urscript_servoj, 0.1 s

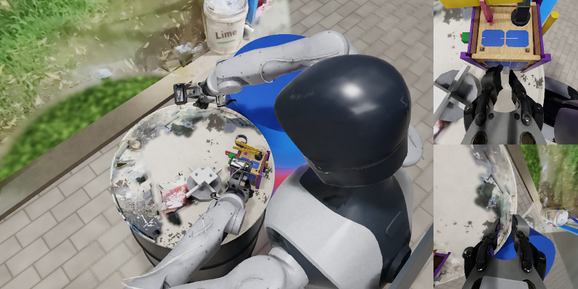R joints 33 -72 -53 -75 14 -2 29, 617 -144 128, 51 16 -84, 73 -60 33, 23. L joints 28 -49 6 -121 37 18 -25, 293 -57 53, 32 -73 -61, -91 -40 0, 11. Camera -13 398 1192, 36 -37 -86, -72 -70 0
servoj([0.5696, -1.2596, -0.9267, -1.3014, 0.2426, -0.0394, 0.5000]) # right
rq_move(206) # right
servoj([0.4969, -0.8574, 0.1089, -2.1097, 0.6543, 0.3192, -0.4324]) # left
rq_move(231) # left

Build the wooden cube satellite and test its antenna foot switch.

servoj([0.5639, -1.3344, -0.8846, -1.2736, 0.4499, 0.0803, 0.7622]) # right
rq_move(203) # right
servoj([0.4977, -0.8566, 0.1105, -2.1080, 0.6532, 0.3178, -0.4341]) # left
rq_move(255) # left
